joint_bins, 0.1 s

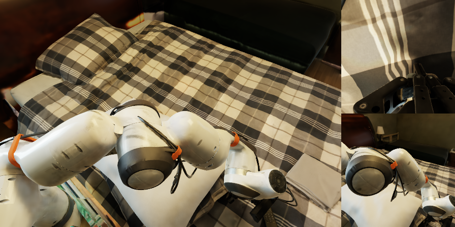R joints -32 60 -10 -84 31 132 -143, 523 -396 301, 5 24 -97, -99 15 -2, 0. Camera 117 -393 1230, 48 42 -77, 66 -75 0

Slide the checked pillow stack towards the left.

131 128 129 128 127 128 128 1
